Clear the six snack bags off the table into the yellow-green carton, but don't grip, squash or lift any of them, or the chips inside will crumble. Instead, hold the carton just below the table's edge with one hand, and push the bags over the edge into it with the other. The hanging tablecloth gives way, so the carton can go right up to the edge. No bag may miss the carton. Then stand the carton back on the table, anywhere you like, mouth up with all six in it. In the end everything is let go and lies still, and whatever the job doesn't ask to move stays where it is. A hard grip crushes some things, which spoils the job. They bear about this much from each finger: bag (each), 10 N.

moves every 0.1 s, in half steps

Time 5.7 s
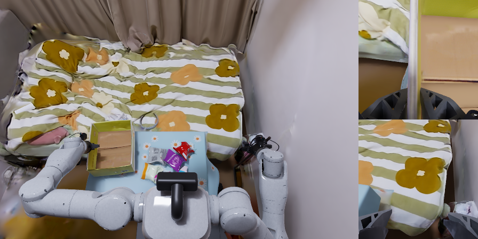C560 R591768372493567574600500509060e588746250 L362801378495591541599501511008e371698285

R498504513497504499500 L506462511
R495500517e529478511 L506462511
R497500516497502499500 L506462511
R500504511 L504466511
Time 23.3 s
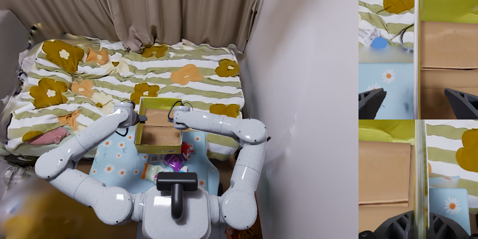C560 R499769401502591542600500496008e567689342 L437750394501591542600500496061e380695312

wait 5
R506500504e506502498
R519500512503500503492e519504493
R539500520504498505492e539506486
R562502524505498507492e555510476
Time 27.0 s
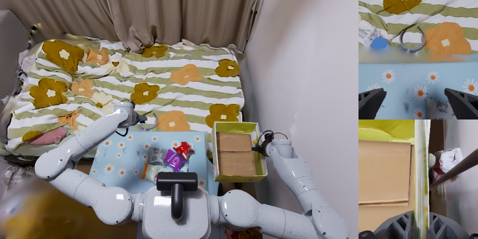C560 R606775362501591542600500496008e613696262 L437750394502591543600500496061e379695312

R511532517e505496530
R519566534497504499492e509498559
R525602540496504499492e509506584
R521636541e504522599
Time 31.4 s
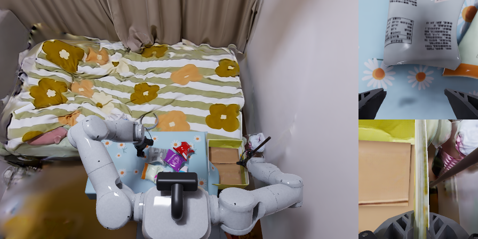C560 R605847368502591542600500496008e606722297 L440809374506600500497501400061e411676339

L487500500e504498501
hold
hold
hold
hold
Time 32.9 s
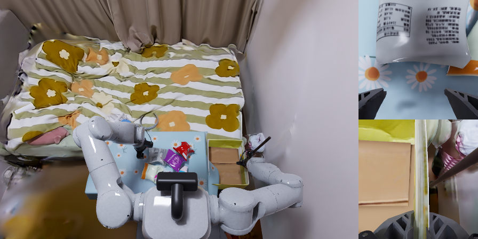C560 R605847368502591542600500496008e606722297 L439816374505600500496500400061e413682341

L502524499
L504526499
L504530499
L503532497
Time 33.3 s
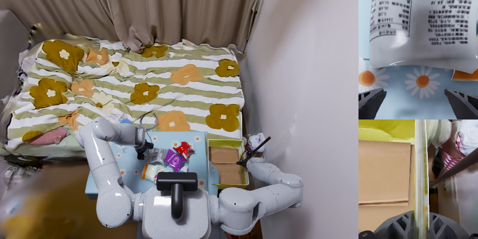C560 R605847368502591542600500496008e606722297 L439822374505600500496501400061e414686343

L501526497
L512520498
L523518498
L528518496
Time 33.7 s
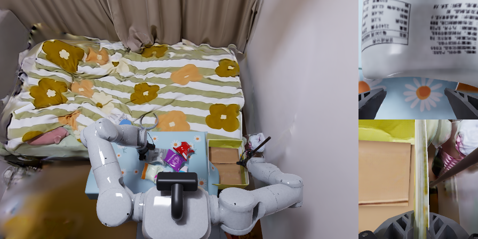C560 R605847368502591542600500496008e606722297 L441825374505600500496501400061e415689344

L518514498
L520506497
L525502499
L533502497
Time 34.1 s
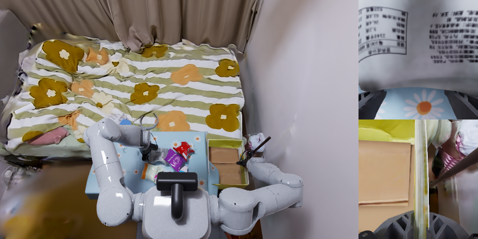C560 R605847368502591542600500496008e606722297 L446826374505600500496501400061e418691345

L528502494
L526502495
L530502495
L534502494497502499500
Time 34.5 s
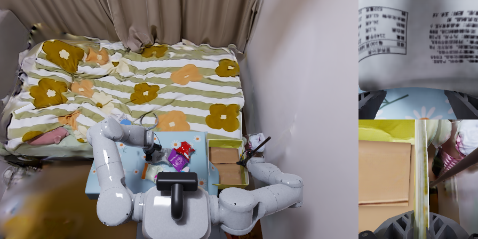C560 R605847368502591542600500496008e606722297 L451827374505600500496500400061e421692346

L528502496
L526502497
L528502496
L531502497
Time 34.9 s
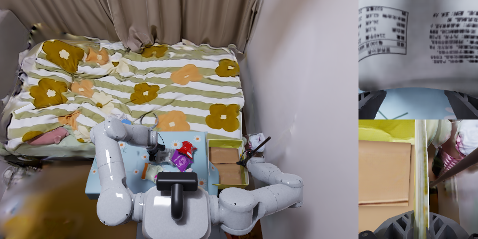C560 R605847368502591542600500496008e606722297 L457827374505600500495500400061e423693347

L526502497
L525502497
L523502498
L520500497
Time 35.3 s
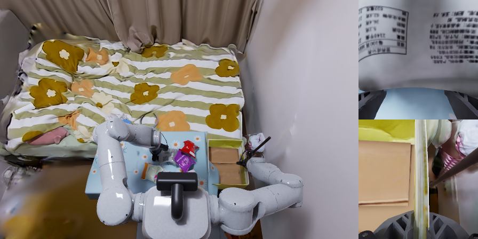C560 R605847368502591542600500496008e606722297 L461827373505600500495500400061e426693347

L518500498
L518502498
L518502496
L514502497
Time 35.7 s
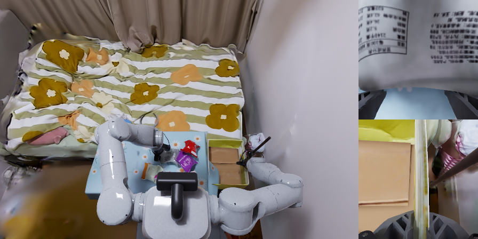C560 R605847368502591542600500496008e606722297 L464827373505600500495500400061e427694348

L512502498
L512502498
L511502496
L511502496
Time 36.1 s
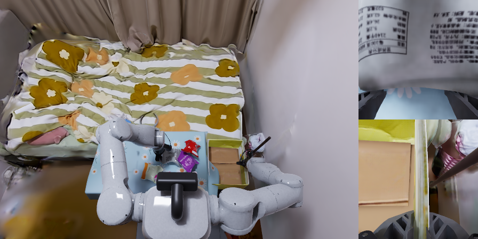C560 R605847368502591542600500496008e606722297 L466827373505600500495500400061e428694348

L511502496
L512500498
L510500498
L510502498
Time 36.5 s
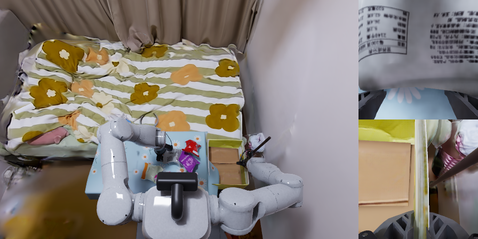C560 R605847368502591542600500496008e606722297 L467826373505600500495500400061e429694348

L512502498
L511502496
L511502496
L512502498
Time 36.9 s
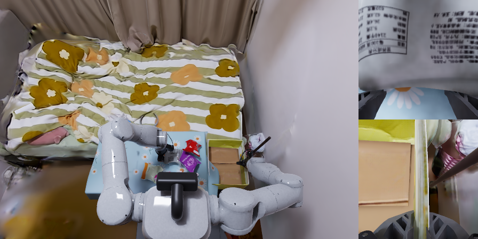C560 R605847368502591542600500496008e606722297 L469827373505600500495500400061e430695348

L508502499
L504502499
L501502497
L502500495
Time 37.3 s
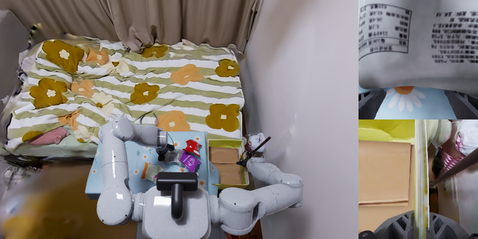C560 R605847368502591542600500496008e606722297 L470827373505600500495500400061e430695348

L502500495
L501500497
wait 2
L511502502
L523502504
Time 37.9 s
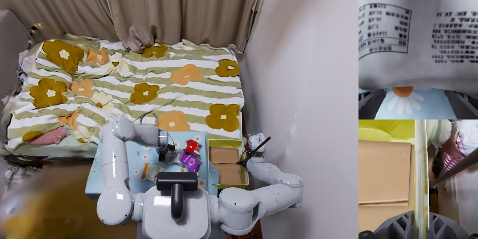C560 R605847368502591542600500496008e606722297 L471827373505600499495500400061e431695348

L528500507
L524498506
L520500508
L520500508
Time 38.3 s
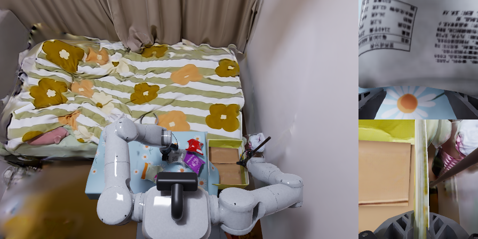C560 R605847368502591542600500496008e606722297 L476827374505600499495500400061e434697349

L519500506
L517500506
L515500505
L513500506
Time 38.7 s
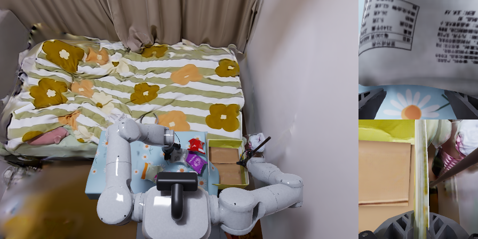C560 R605847368502591542600500496008e606722297 L479827375505600499495500400061e437697349

L512500504
L510500503
L510500503
L510500503
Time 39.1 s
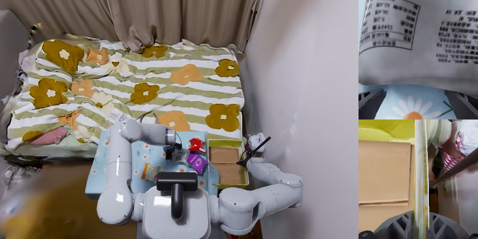C560 R605847368502591542600500496008e606722297 L481827376505600499495500400061e438698349

L510500503
L510500503
L508498504
L508498505
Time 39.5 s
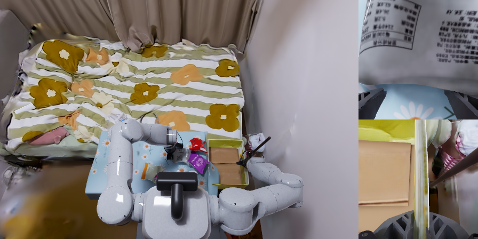C560 R605847368502591542600500496008e606722297 L483827376505600499495500400061e439698349

L508500505
L510500503
L510500503
L510500503
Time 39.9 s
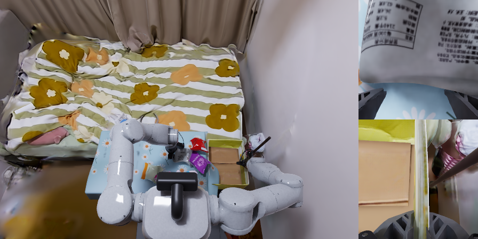C560 R605847368502591542600500496008e606722297 L484827376505600499495500400061e440699349

L510500503
L507500502
L503500503
hold
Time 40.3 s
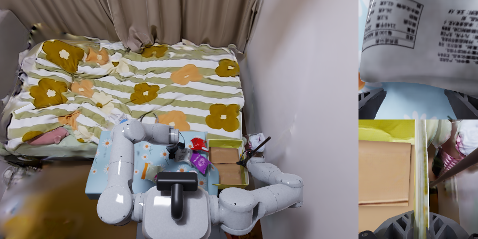C560 R605847368502591542600500496008e606722297 L485827377505600499495500400061e441699349

hold
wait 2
L504500511501504502500
L508500523501506502500
L511498530
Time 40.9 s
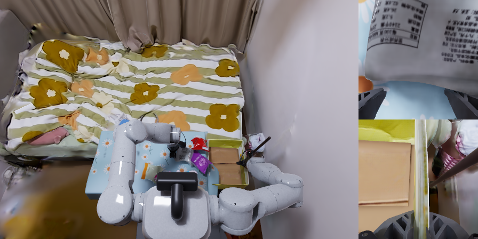C560 R605847368502591542600500496008e606722297 L487827379505600499493499400061e444700349

L504500524502502499500
L506500523502504499500
L507502525500506500500
L509500531
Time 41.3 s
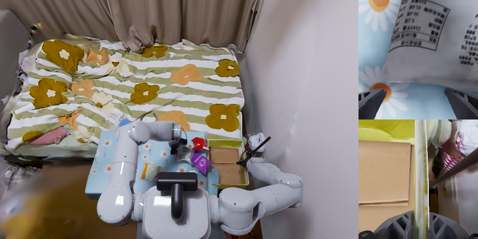C560 R605847368502591542600500496008e606722297 L489827384505600499490500401061e447702349

L506500528503504501500
L509500524
L513502523500504500500
L514502527500506500500
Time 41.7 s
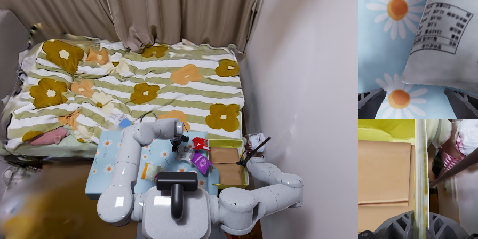C560 R605847368502591542600500496008e606722297 L492827389505600499487500401061e451704348

L511500524
L516500515
L523500511
L528500507502502499500
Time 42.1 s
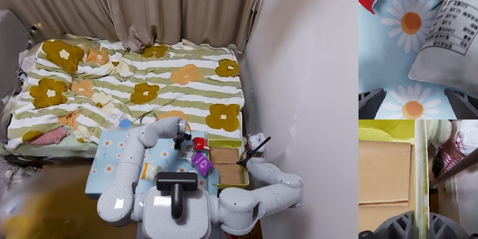C560 R605847368502591542600500496008e606722297 L496826392505600500485500401061e455707347

L524500506
L524500502
L527500499
L529500498502500499500
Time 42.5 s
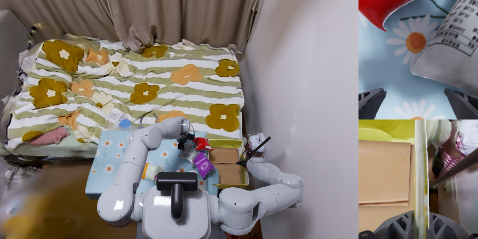C560 R605847368502591542600500496008e606722297 L501826392505600501485501401061e459709346

L525500497
L526500497
L529500498501500497500
L530500495
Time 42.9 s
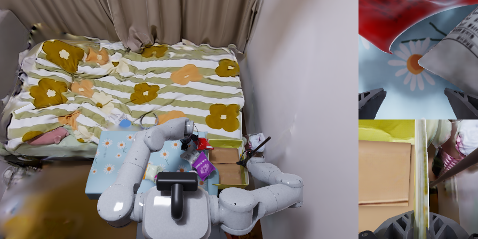C560 R605847368502591542600500496008e606722297 L507826392506600501485502401061e462710345

L525500497
L526500497
L526500497502500499500
L528500496e507512495
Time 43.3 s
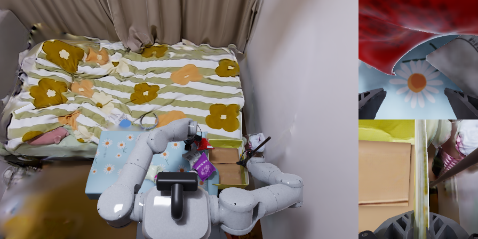C560 R605847368502591542600500496008e606722297 L512826391506600502484503401061e465712344

L526498497e504514494
L530498493502498495500
L530500493504500494500
L528500490502502495500
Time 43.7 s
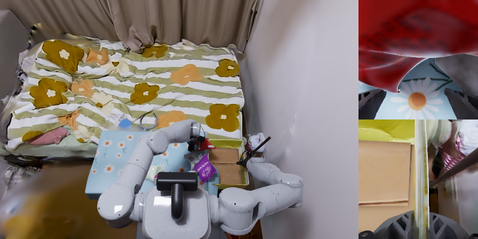C560 R605847368502591542600500496008e606722297 L517826390509599505485506401061e466714343

L526498495502500495500
L529500492502500495500
L529500492502502495500
L530500489502502495500
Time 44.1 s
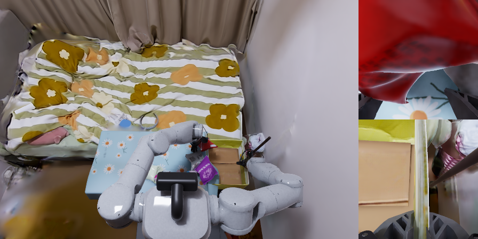C560 R605847368502591542600500496008e606722297 L523826390513599507485509402061e467714343

L526500490
L527500488502500495500
L529498492502500495500e495512498
L528498490502502495500e497514497
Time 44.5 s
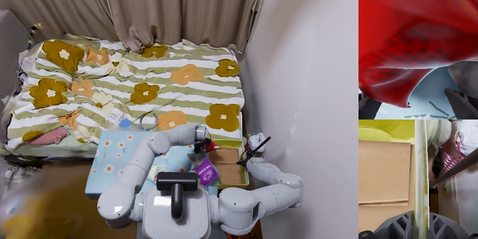C560 R605847368502591542600500496008e606722297 L529825388516598510484512402061e467715342

L528500490502498493500
L524500491502500495500
L526500490
L530500489502502495500
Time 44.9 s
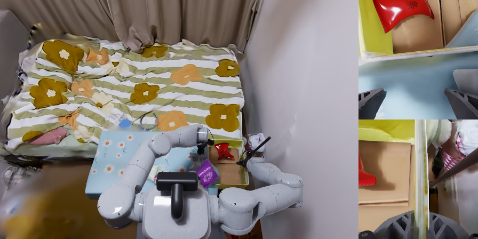C560 R605847368502591542600500496008e606722297 L534825387519598511484514402061e469716341

L528500494502500495500
L525500493502500495500
L529498492502500495500
L529498492502502495500
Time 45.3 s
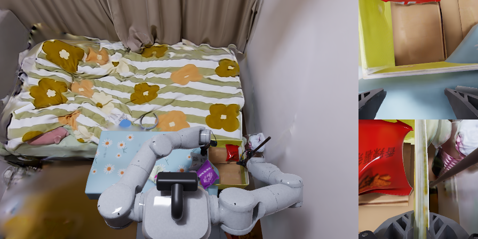C560 R605847368502591542600500496008e606722297 L540825385523597513485517403061e470717340

L527500492502502495500e500516494
L526500495502500495500e498518494
L529500492502498493500
L528498494504500494500
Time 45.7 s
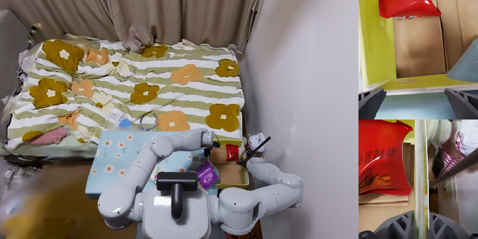C560 R605847368502591542600500496008e606722297 L545825384526595515485519403061e471720339

L525498493
L513488495
L500476500501500497500
L493468505e469484520
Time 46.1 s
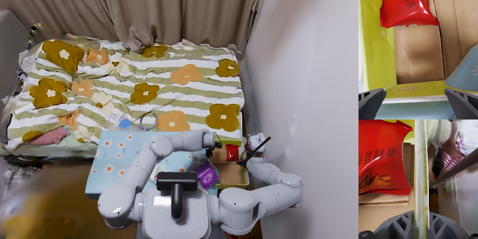C560 R605847368502591542600500496008e606722297 L547822383528595516485521403061e470719340

L492466503
L502476499
L497478503
L491474503
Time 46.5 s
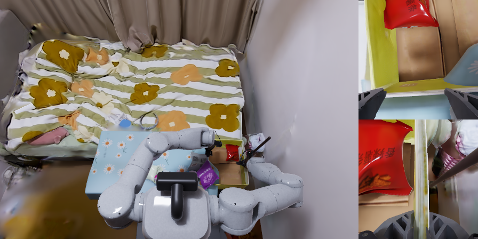C560 R605847368502591542600500496008e606722297 L546818383528595516485521403061e466716342

L491468503
L492468503
L492474503
L491472505
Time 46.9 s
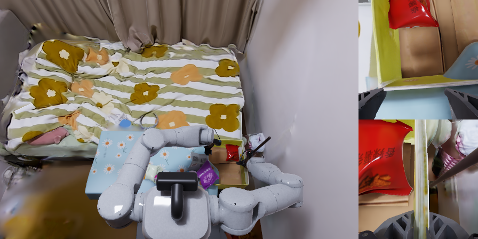C560 R605847368502591542600500496008e606722297 L545812383528595516485521403061e463712345

L491470503
L491468503
L491468503
L493472505
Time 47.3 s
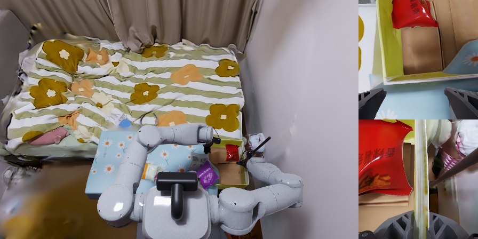C560 R605847368502591542600500496008e606722297 L543807383528595516485521403061e459709346

L497484503
L499494503
hold
L499498503
hold
L497498503
hold
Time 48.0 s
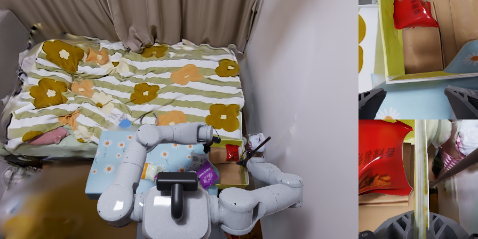C560 R605847368502591542600500496008e606722297 L543805383528595516485521403061e458707347

hold
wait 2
L491502503503500501500e494498502
L465506510504500505500e482492504
L428510520506500511500e467482508
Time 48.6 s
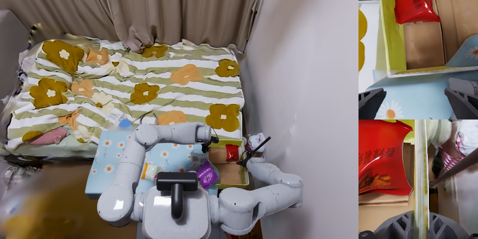C560 R605847368502591542600500496008e606722297 L538806385526595518485523404061e455706347

L391514529508500516500e449472512
L359516528509500520500e434464511
L330516524508498523500e420456508
L305514509505496526500e409448501
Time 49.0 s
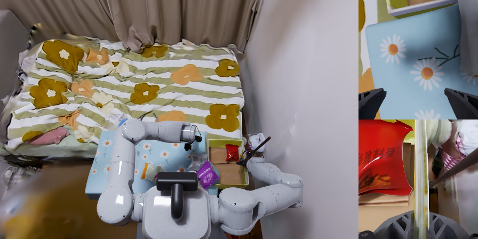C560 R605847368502591542600500496008e606722297 L507809390512596524483526405061e441698349

L292508491503494525500e401444491
L287504465499490522500e393440482
L291500436494488519500e391442470
L308496406490486514500e391446457
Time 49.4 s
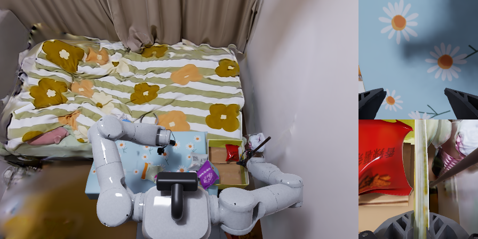C560 R605847368502591542600500496008e606722297 L464809382496597523487523404061e419687344

L333492382488484509500e393452447
L366490361484482504500e400458436
L407488349484482497500e409468431
L444486348484482491500e416478428
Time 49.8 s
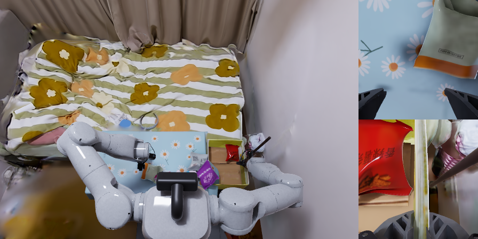C560 R605847368502591542600500496008e606722297 L439807354493599513500513401061e399679331

L478482353484484485500e427486429
L505478368486486484500e439494431
L522478385488488483500e450502439
L530478408490490484500e463504450
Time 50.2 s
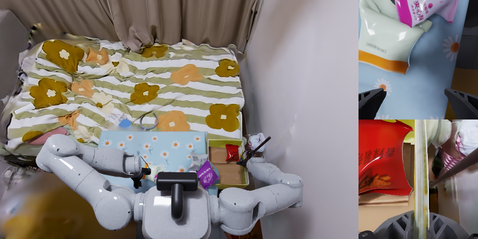C560 R605847368502591542600500496008e606722297 L440803329504600504511503401061e386678319

L529482434493492488500e474504463
L518488462497496491500e486502480
L507496485e495500491
hold
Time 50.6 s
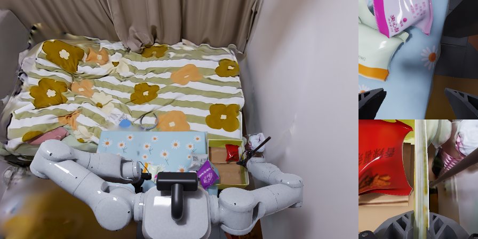C560 R605847368502591542600500496008e606722297 L443801322509600502513500401061e383679314

hold
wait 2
R500500489 L501512497
R500500477 L502524499
R501502468 L500530500
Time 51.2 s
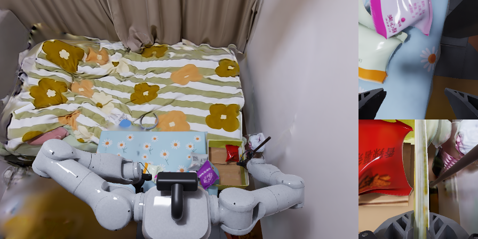C560 R604846366502590543600500496008e607721296 L444804322509600502513500401061e384681316

R502504470 L500528500
R500502470 L500528500e517516528
R500502470 L501528502e517516530
R501502468 L500530500
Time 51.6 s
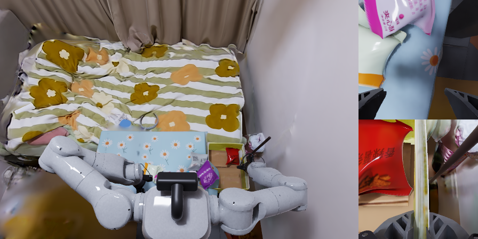C560 R604846361502590543600500496008e608720293 L444809322509600502513500401061e386684321

R501502468 L502530499499500503500
R501502468 L502530499
R499502468 L501530502
R498502467 L500530500
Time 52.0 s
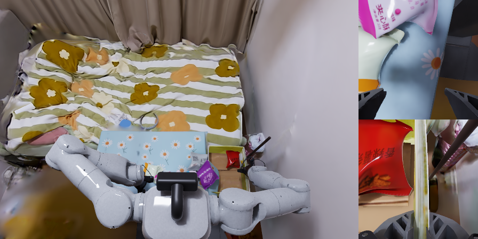C560 R604846355502590543600500496008e609718291 L445815322508600501513500401061e389689324

R499502468 L502528499
R501502468 L502528499
R501502468498498501492 L503530501
R500502466 L501530502
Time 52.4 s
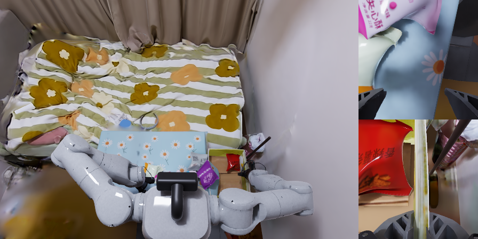C560 R604846350501590543600500496008e610716289 L445821322508600501513500401061e391694327

R499502468 L502530499
R498502467 L510524503
R500502466 L517518506
R501502463 L523516511
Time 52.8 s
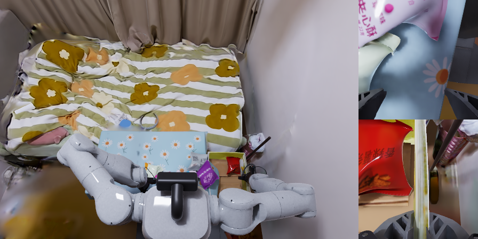C560 R604846344501590543600501496008e611715287 L448825323508600501513500401061e393698330

R501502468 L518514508
R499502481 L520508508
R499502492 L523504511
R501502496 L528502511
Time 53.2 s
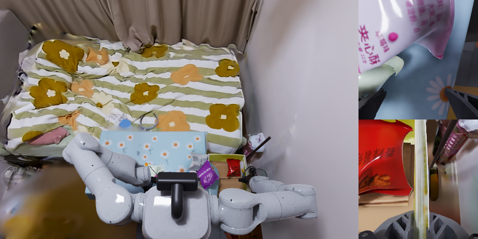C560 R604846342501591542600500496008e611714286 L452827324508600501513500401061e397701333

R501502496 L526502512
R501502496 L528502511
L528500511
L529500511
